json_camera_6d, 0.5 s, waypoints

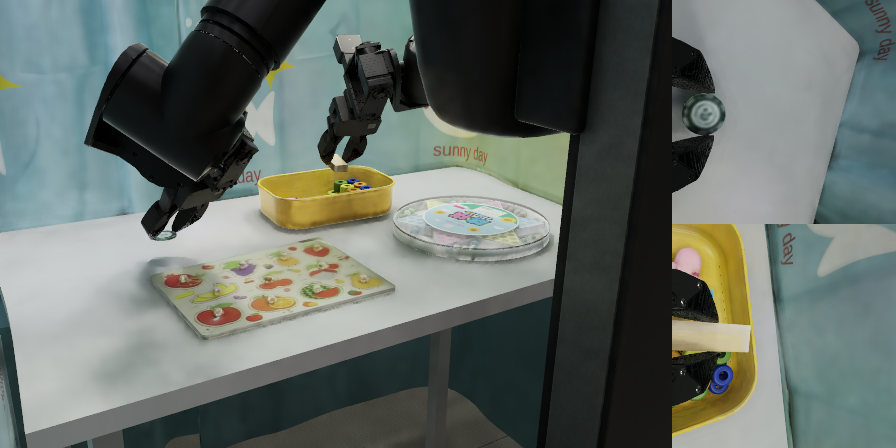R 1 -124 1415, -24 49 84, 94 -9 32, 27. L -277 11 1182, -50 53 68, 67 -25 70, 40. Camera 465, 0 -94 -34
{"right": {"position": [0.001, -0.124, 1.415], "rotation": [-0.231, -0.866, 0.443, 0.943, -0.088, 0.320], "gripper": 0.027}, "left": {"position": [-0.277, 0.011, 1.182], "rotation": [-0.543, -0.808, 0.228, 0.671, -0.255, 0.696], "gripper": 0.040}}

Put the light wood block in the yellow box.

{"right": {"position": [-0.035, -0.096, 1.393], "rotation": [-0.325, -0.846, 0.422, 0.903, -0.145, 0.405], "gripper": 0.015}, "left": {"position": [-0.277, 0.011, 1.182], "rotation": [-0.543, -0.809, 0.226, 0.671, -0.256, 0.696], "gripper": 0.027}}
